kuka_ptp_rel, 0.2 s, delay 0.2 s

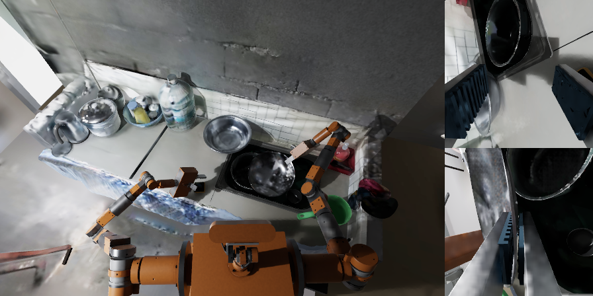R joints 157 -91 -48 -56 -8 135 -51, 546 -291 368, -16 59 -79, 52 -63 -57, 3. L joints -113 -54 134 -110 122 -51 -84, 475 169 297, 36 -69 -63, -49 43 -76, 52. Camera -116 37 1493, 56 1 -83, -1 -100 -2

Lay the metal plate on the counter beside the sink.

R: PTP_REL {A1 -2.24, A2 -7.22, A3 3.91, A4 -6.48, A5 -0.62, A6 -2.44, A7 11.06}
R: GRIP(0.0)
L: PTP_REL {A1 3.87, A2 -2.25, A3 -1.78, A4 3.58, A5 -15.18, A6 4.15, A7 22.97}
L: GRIP(50.3)
